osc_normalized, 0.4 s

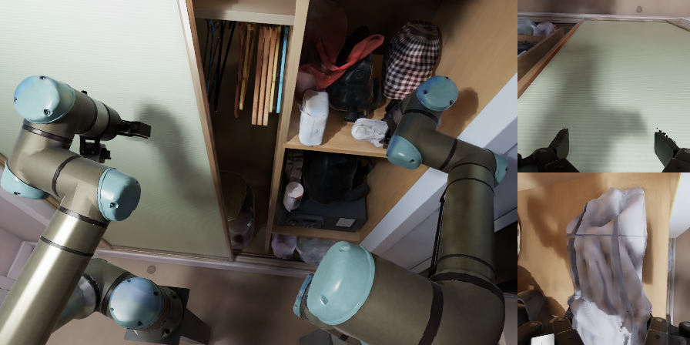R 544 -333 811, 39 0 -92, -92 1 -39, 62. L 365 366 931, 48 0 -88, -2 100 0, 88. Camera -97 2 1578, 51 3 -86, 10 -99 2

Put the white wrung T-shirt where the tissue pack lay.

[0.003, -0.013, -0.024, 0.000, 0.000, 0.000, 0.50, 0.000, 0.000, 0.000, 0.000, 0.000, 0.000, -1.00]
